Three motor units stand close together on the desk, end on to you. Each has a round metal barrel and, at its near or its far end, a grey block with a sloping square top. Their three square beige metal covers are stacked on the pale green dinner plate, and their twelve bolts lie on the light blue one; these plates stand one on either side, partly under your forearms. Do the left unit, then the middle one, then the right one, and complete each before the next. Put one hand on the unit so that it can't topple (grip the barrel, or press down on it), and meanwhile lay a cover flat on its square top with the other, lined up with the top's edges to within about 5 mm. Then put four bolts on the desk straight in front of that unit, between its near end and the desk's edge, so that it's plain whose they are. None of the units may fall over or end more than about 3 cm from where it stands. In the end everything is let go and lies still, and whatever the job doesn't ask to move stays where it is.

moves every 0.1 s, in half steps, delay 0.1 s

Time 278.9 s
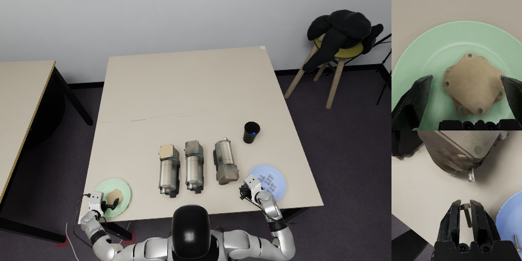C560 R549774330455570555578501563011e581746266 L397789324514563577599499483081e423749259

R424498474502492502490
R422504472500492502490
R424510470500492504490
R422512472498492502490
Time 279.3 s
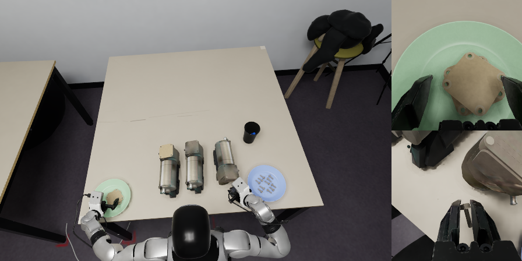C560 R535772327451567555574499567011e579752270 L397789324514563577599499483081e423749259

R422514472498492502490
R420516470496492502490e485514539
R420520470496492502490e489504537
R418518471496492504490
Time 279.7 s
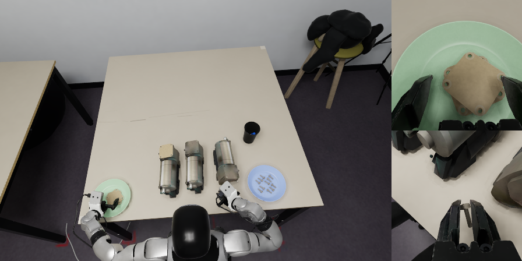C560 R522773323449566555572497570011e575757277 L397789324514563577599499483081e423749259

R414518473496492506490
R416522473494492504490
R418524473496492502490
R420526476494494500490
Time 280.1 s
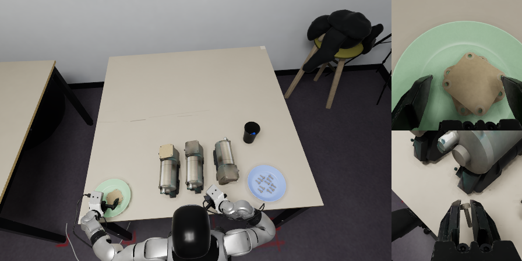C560 R508774321445564553569499573011e568760285 L397789324514563577599499483081e423749259

R421528478494496498490
R421530480494498498490
R421532480
R423530488
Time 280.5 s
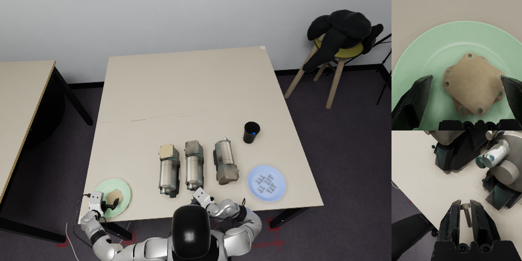C560 R495778318443565550567502574011e558765291 L397789324514563577599499483081e423749259

R425530490500498496490
R426532492
R424532492
R424532494502498496490
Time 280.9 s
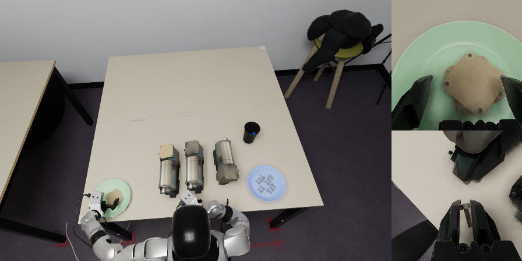C560 R483783317444567550568502574011e546769293 L397789324514563577599499483081e423749259

R426530494504496496490e443500508
R448522496
R454520494
R454516492
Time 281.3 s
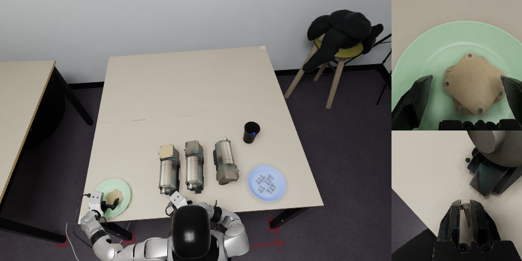C560 R473789317446568550568500574011e538770293 L397789324514563577599499483081e423749259

R454514492
R460512495
R470504494
R474502494
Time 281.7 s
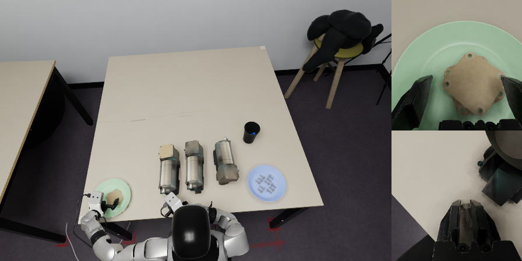C560 R467793317447569550568500573011e534770293 L397789324514563577599499483081e423749259

R476502494502494502490
R474502494502494502490
R475502492504494502490
R475502492504496502490
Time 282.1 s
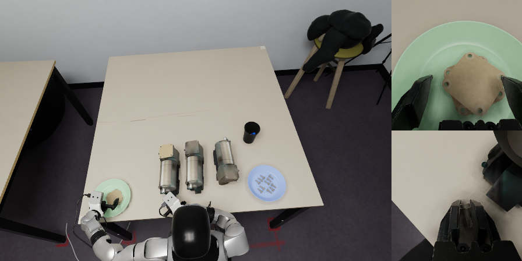C560 R466795318447569549568500574011e533769293 L397789324514563577599499483081e423749259

R475502492504496502490
R479498492504496504514
R483494493506494504509
R485490491504494502506
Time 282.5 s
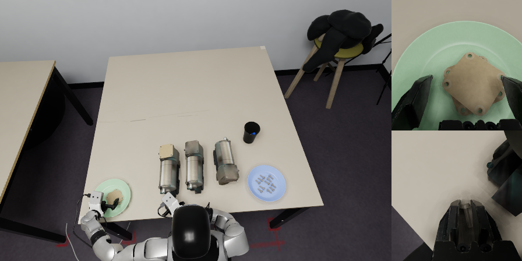C560 R464796318447569549568501573020e532769293 L397789324514563577599499483081e423749259

R487490491504494502500
R485490491504496502500
R485490491504496502500
R489492493
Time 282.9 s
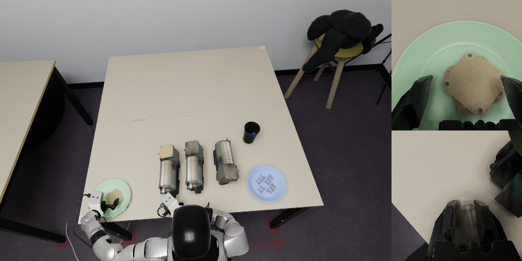C560 R463796317446568549567500574020e532769293 L397789324514563577599499483081e423749259

R494496496
R496498498
hold
hold
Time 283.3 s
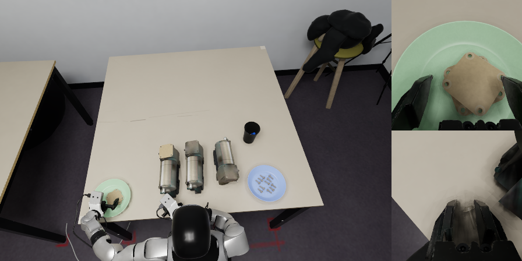C560 R463795317445568549566500575020e531769293 L397789324514563577599499483081e423749259

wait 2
R516480495
R531460492498500498500
R551458488492498497500
R565470489490498497500
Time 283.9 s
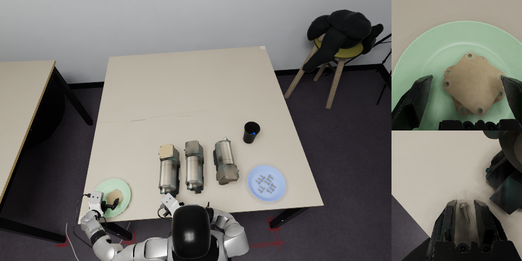C560 R466791317446568550567498574020e533769293 L397789324514563577599499483081e423749259

R577482492492498497500
R575484490492496499500
R575486492494496498500
R573486494492496499500
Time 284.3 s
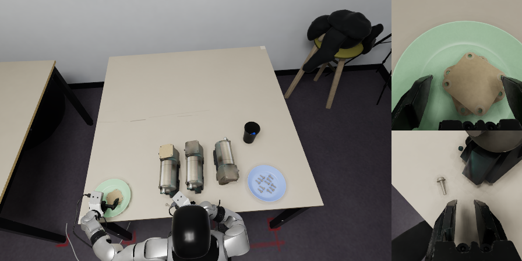C560 R481788316449571548567498575020e544769293 L397789324514563576599499483081e423749259

R575490496494496500500
R575490496494496500500
R575492496494498500500
R573490496494498500500
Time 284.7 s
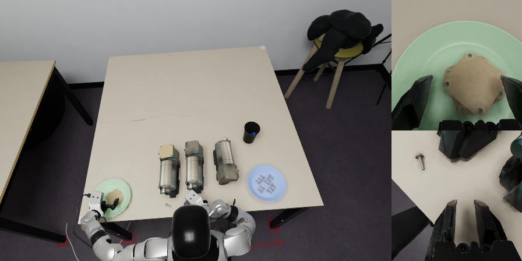C560 R496787317450573546566498575020e557766290 L397789324514563576599499483081e423749259

R574492498494500500500
R574492502
R576492504496502502500
R577490510500504500500
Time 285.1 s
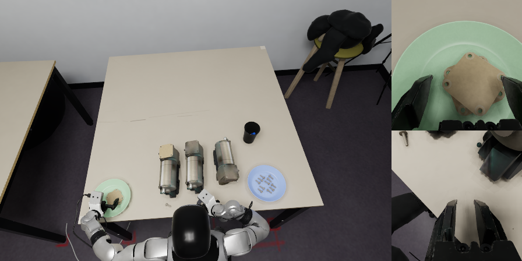C560 R509787316450576543566501575020e569760284 L397789324514563576599499483081e423749259

R579488512500506498500
R577488516500506498500
R579488518502506498500
R581488518502508500500
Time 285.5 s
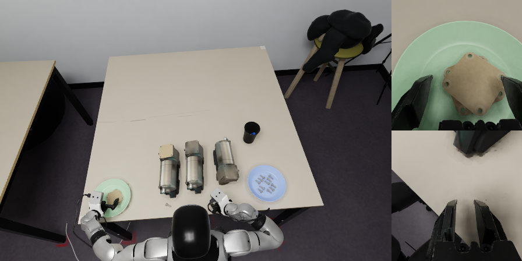C560 R523786316453577542568502573020e578752274 L397789324514563576599499483081e423749259

R582486523504508498500
R582484525506510498500
R584486527506510498500
R586486525504510496500
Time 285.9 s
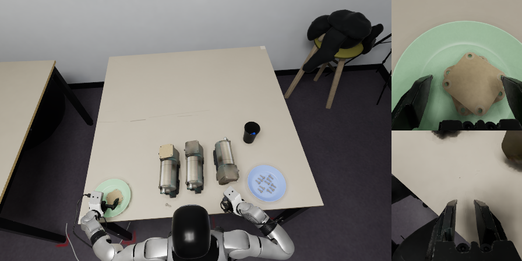C560 R537786318455578544573503569020e582745265 L397789324514563576599499483081e423749259

R588486527504510496500
R588486523504510496500
R588488523504512496500
R588488523504512494500
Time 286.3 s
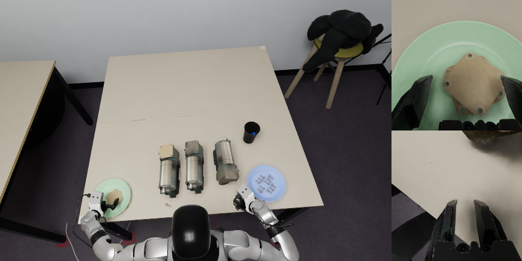C560 R549785320458578547576503565020e583741260 L397789324514563576599499483081e423749259

R589490521502512496500
R591492519502510496500
R591492519502510496500
R591492519502510496500
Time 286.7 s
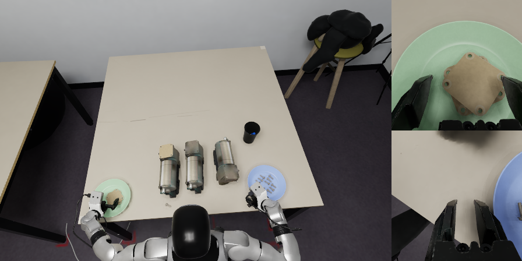C560 R563784323461577550580502560020e583739258 L397789324514563576599499483081e423749259

R591494519502512496500
R591494519502512498500
R563496511500508498500
R558500509500506496500
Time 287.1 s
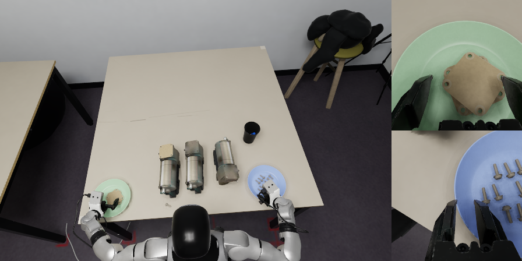C560 R576784327464576553584501555020e583739260 L397789324514563576599499483081e423749259

R554500508500506496500
R557500511500508496500
R544500505498506498500
R534504503
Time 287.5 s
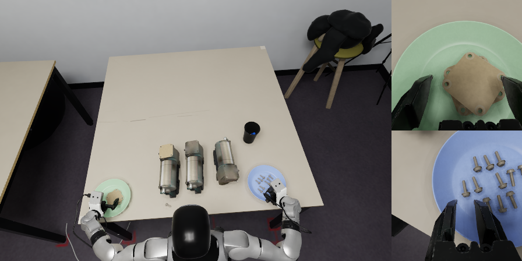C560 R584785329465576555586502552020e583740263 L397789324514563576599499483081e423749259

R530506504500504496500
R530506504500504496500
R528506502
R526504502
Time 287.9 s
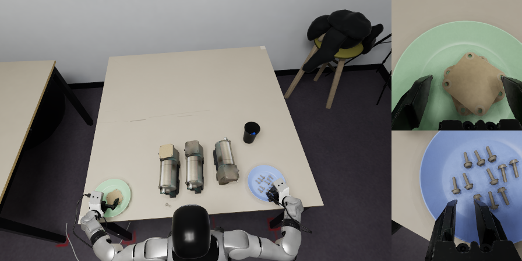C560 R587787330466576555586501551020e583741266 L397789324514563576599499483081e423749259

R524504502500504498500
R524506502500506498500
R522504500
R518498499
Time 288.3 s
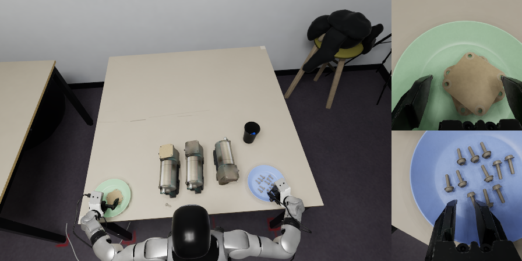C560 R589789330467576556587501550020e582743267 L397789324514563576599499483081e423749259

R514494497
R512492499
R512492501
R512492499
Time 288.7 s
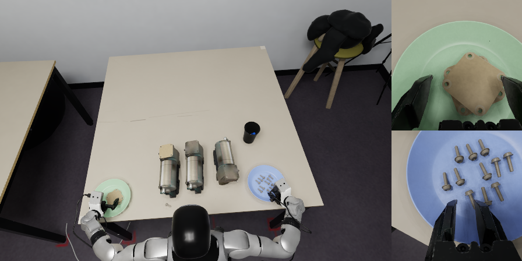C560 R590790330467576556587501549020e582743268 L397789324514563576599499483081e423749259

R508492501
R506492500
R504494502
hold
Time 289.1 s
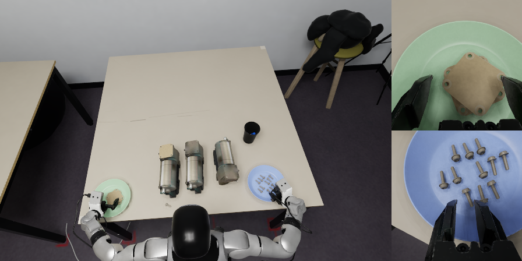C560 R591789330468576556587501549020e583742268 L397789324514563576599499483081e423749259

hold
hold
hold
R487510515500500500506
R474518530500500500506
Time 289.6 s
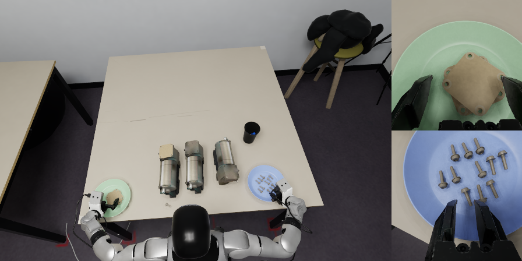C560 R591788331468576557587500549021e582743269 L397789324514563576599499483081e423749259

R476534524
R485544507
R496538498
R500528498
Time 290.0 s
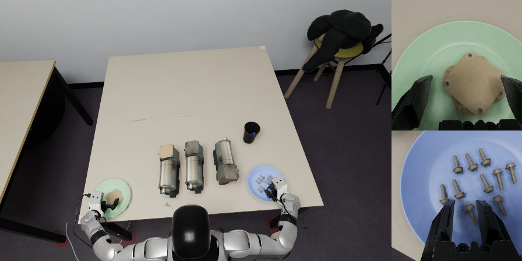C560 R587793335467576557587501549025e581745271 L397789324514563576599499483081e423749259

R500518498
R500512498
R498506498498500500475
R498506500498500500475
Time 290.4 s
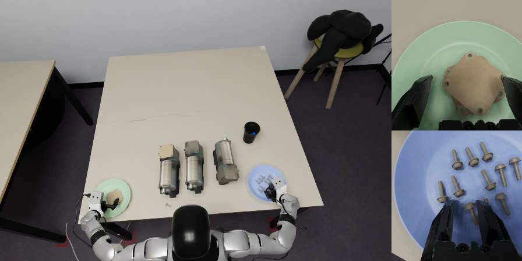C560 R588795334468576556587501549012e581747272 L397789324514563576599499483081e423749259

R496506500498500500488
R498504500500498500490
R498504498500500500490
R498504498500500500490
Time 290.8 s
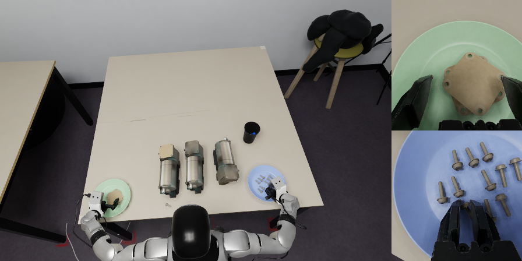C560 R588795335468576556587500549011e581747272 L397789324514563576599499483081e423749259

R498492498
R498480498
R500450498
R498422506
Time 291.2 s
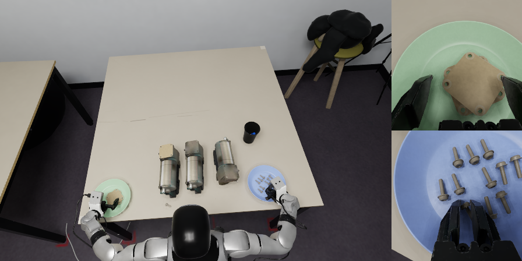C560 R588793333469578555587500549011e582745271 L397789324514563576599499483081e423749259

R495438508
R491466507
R496486506
R498490504
